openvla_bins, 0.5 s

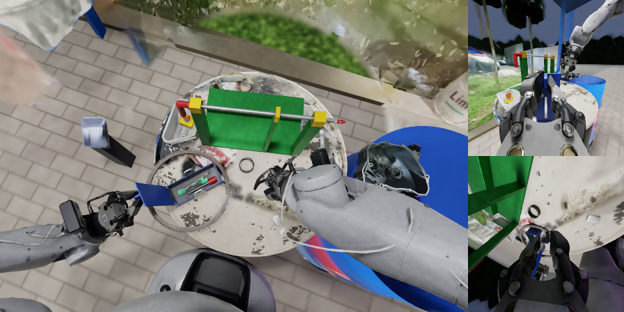R 96 69 682, -21 -2 98, 37 92 10, 18. L -223 96 621, 77 -54 -35, 47 84 -25, 6. Camera 805, 0 -28 -96

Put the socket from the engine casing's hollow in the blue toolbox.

79 133 139 111 135 129 0 128 128 128 128 128 128 0
